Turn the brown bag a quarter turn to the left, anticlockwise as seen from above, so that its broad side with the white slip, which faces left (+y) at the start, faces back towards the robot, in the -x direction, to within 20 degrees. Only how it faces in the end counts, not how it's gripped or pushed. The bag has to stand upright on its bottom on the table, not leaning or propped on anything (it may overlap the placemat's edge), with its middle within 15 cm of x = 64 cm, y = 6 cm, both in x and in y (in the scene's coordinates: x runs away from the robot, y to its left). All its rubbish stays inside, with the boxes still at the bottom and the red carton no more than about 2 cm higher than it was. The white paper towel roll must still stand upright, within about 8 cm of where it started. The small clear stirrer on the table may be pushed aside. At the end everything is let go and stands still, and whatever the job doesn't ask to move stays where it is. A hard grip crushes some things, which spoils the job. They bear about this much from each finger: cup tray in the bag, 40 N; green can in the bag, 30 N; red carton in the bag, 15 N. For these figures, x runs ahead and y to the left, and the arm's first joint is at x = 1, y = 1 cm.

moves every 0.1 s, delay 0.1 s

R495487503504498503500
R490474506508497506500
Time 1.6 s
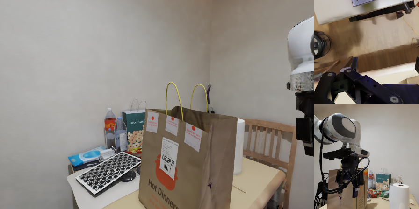C509 R610554347513599490409508459088e650460246

R479455513515494511474
R470440518520492515474
R458435523523490518477
R451437526523490519487
R444448530523489518500
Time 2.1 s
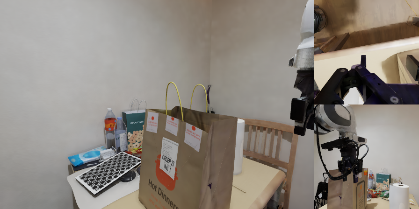C509 R599536355497599515411505454061e656466240

R439458533522489517500
R435471537522489517500
R432481539521489517500
R431493540521490516500
R430501541521490515500
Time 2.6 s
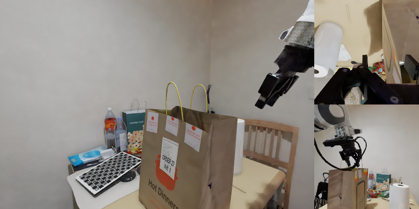C509 R578523367474588540416501445061e660467242

R439507536515492511500
R447511532509494507500
R460510526504496504500
R468507522501498502500
R478502516
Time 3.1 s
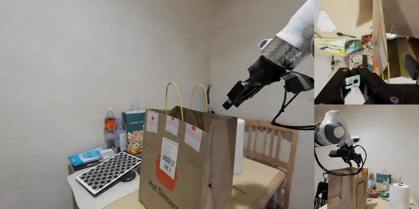C509 R558526378460576552421500439061e654458254

R485498511
R490496507
R492495505
R493495504
R493496504
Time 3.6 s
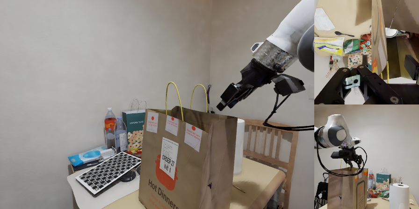C509 R556526380460576552421500439061e651455258

R494497504
R496499503
R498500502
hold
hold
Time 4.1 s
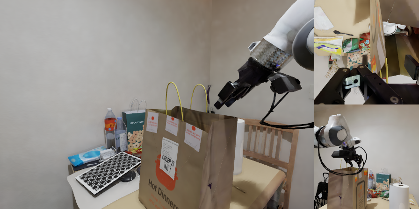C509 R554526381460576552421499439061e650454259

hold
hold
hold
R499512504
R497525509501499500500
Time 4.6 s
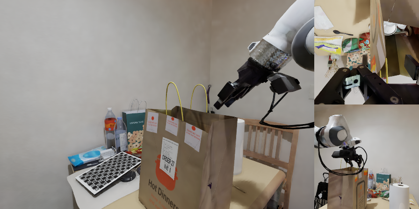C509 R554526381459576552421500439061e649454260

R496537512500499500482
R496546512500499499482
R497540510499499499460
R498532507499500500460
R500519503499500500460
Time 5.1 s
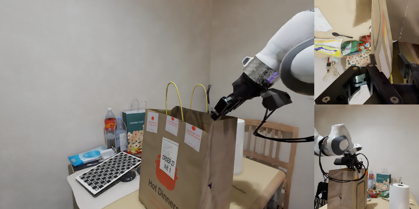C509 R552538385460576552422500438030e643451268

R501510500500500500470
R502504499500500501479
R502502498500500501489
R503501500500497501494
R504501502500493501494
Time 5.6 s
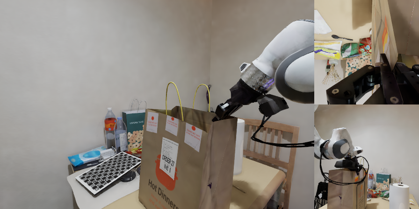C509 R552540386460576551422500438005e642450272

R504501507500488501494
R504501512500483500494
R501501516500478500494
R497500520499474500494
R493500520498472500494
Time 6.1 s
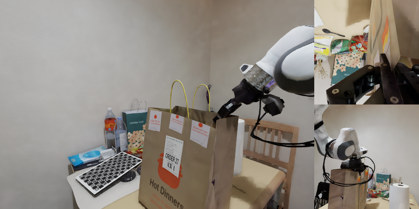C509 R554541391449575543437502422005e651451283

R490499519497470500494
R486498517497469500494
R482498515497468500494
R479498513496468500494
R476499512496468501494
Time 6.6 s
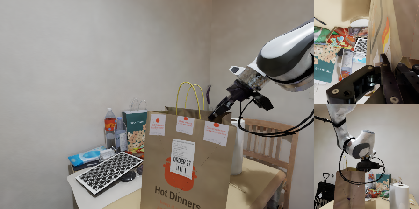C509 R551541401438575523469504405005e658455302

R474499511495468501494
R472499510495468500494
R471499509495468500494
R470500508495468500494
R469500507495468500494
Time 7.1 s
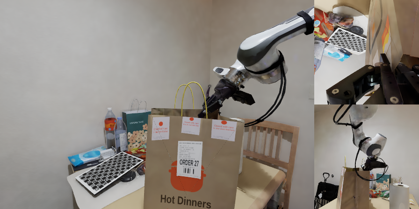C509 R542540407435576501503504400005e656460318

R469500508496468500494
R470501509496468499494
R471502510496468499494
R474504509496471499494
R477506509495474499494
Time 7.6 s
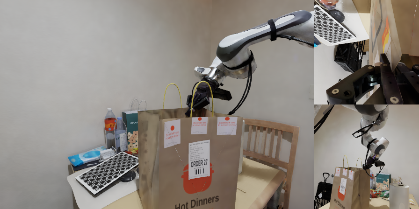C509 R529539410440576476541504409005e648469336

R484508507495480499494
R490509507495484499494
R497510505496490498494
R502509505497494498494
R505508504497497497494
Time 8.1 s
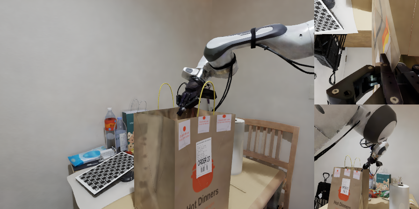C509 R521539411445575463559503419005e640479348

R507508503497498497494
R507508502498498497494
R506509501498498496494
R505508500498499497494
R503507500498500498494
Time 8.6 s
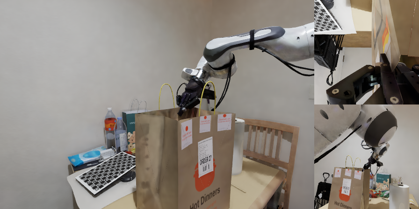C509 R522539412447575461561502421005e639481350

R501504499
R500502499
hold
hold
hold
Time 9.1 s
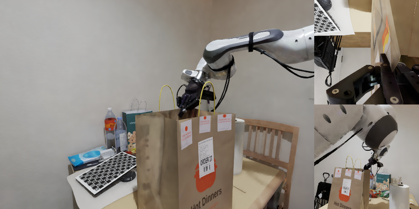C509 R522540412447575460561500421005e639482351

hold
hold
R500500498500500499540
R500500498500500499540
R500499499500500500540
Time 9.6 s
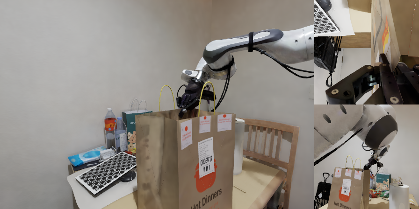C509 R522541412448575460561499421017e639482351

R501499500501500500533
R507487505501500500524
R512476509501500500515
R522459516500500500506
R531448523
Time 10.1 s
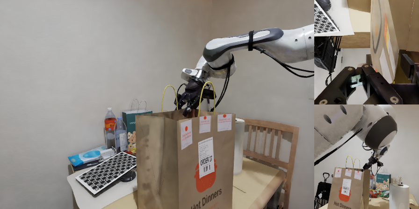C509 R524537413448575459561499421050e639482351

R535448526
R536453527
R528466522
R521476518
R510486511
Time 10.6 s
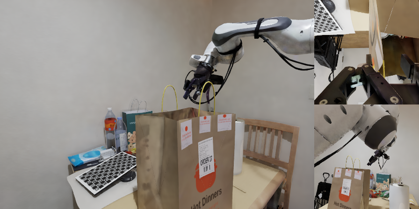C509 R536522421449576460560499420050e639482351

R502493507
R497497504
R496499503
R497499503
R498499504
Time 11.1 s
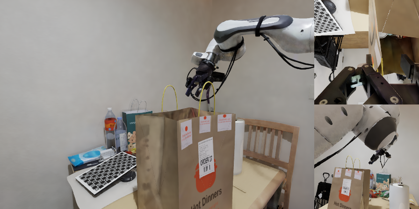C509 R538520423449576460561499420050e638482351

R499498504
R499499503
hold
hold
hold
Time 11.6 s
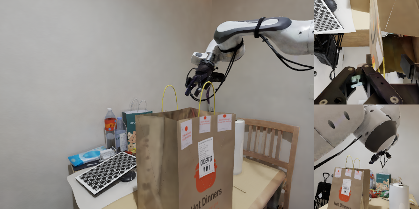C509 R537519424448575459561499420050e637484352

hold
hold
hold
hold
hold
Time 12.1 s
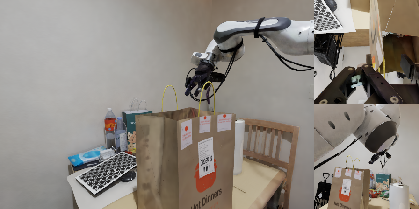C509 R537519424448575459561499421050e637484352

hold
hold
hold
hold
hold
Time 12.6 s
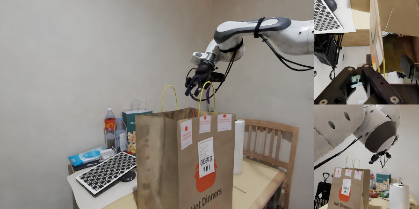C509 R537519424448575459561499421050e637484352

hold
hold
hold
hold
hold
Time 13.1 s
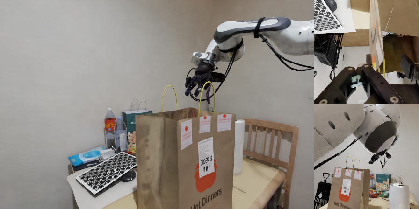C509 R537519424448575459561499421050e637484352

done
